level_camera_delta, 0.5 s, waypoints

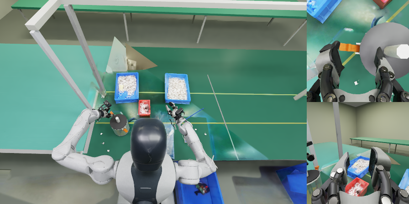R 148 980 621, -60 -40 69, 75 0 66, 38. L -368 1156 629, 45 73 52, 73 3 -68, 61. Camera 1408, 2 84 55, 100 -2 0

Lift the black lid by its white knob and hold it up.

R500500500500500500499 L543481431548476462499
